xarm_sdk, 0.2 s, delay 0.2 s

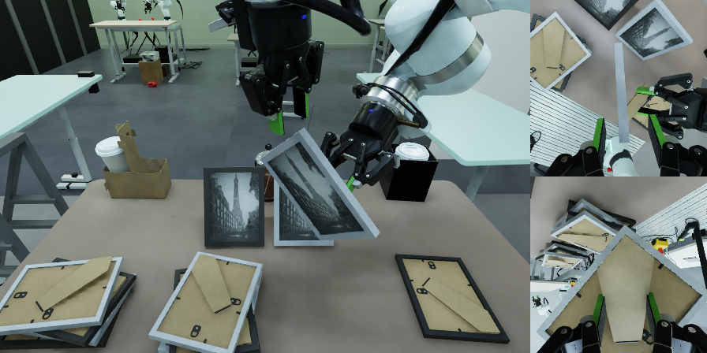R 381 -76 252, -53 56 -64, -74 -67 2, 49. L 367 9 389, 16 -13 -98, 67 -71 21, 53. Camera -68 47 565, 84 0 -54, 0 -100 0
right.set_servo_cartesian([380.7, -76.1, 251.8, 178.4, 50.4, -48.9])
right.set_gripper_position(467)
left.set_servo_cartesian([367.4, 8.6, 389.4, 168.0, -1.5, 44.0])
left.set_gripper_position(500)

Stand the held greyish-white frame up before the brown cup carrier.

right.set_servo_cartesian([381.5, -74.9, 253.9, 178.8, 50.7, -48.5])
right.set_gripper_position(91)
left.set_servo_cartesian([367.6, 8.3, 388.6, 167.9, -1.4, 44.3])
left.set_gripper_position(496)
